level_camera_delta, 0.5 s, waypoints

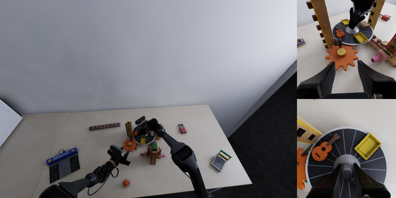R -13 880 495, -23 93 28, 77 0 64, 20. L -137 853 332, 42 51 76, 88 -2 -47, 44. Camera 971, 2 72 69, 100 -2 0

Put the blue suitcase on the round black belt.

R500501500500499501518 L500500500500500500501
